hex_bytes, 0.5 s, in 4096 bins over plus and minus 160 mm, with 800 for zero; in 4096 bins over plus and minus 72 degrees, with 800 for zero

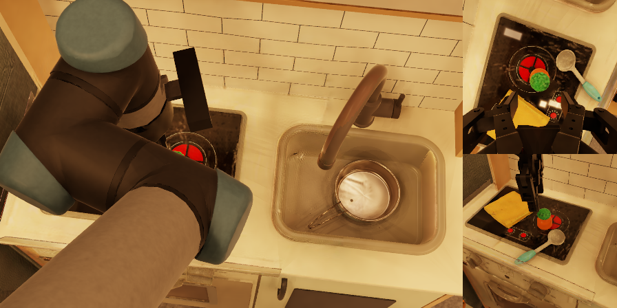R -95 758 320, 8 100 2, 21 0 -98, 56. Camera 909, 0 92 38, 100 0 0

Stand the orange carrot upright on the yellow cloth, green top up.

85781A86E8197CE3EA577
